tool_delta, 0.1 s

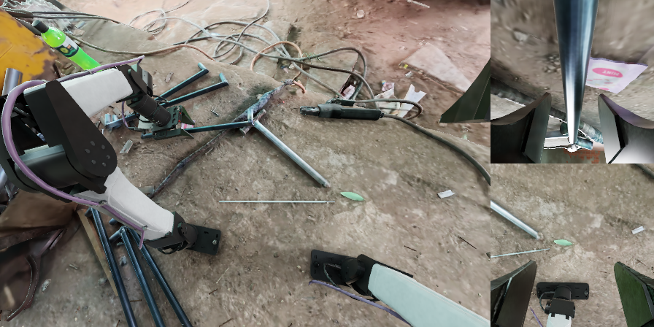R 308 237 130, 8 87 48, 98 1 -18, 87. L -259 524 297, 17 98 -1, -4 2 100, 52. Camera 551, -11 95 30, 99 11 0

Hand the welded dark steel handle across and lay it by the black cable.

L499500500500500501501
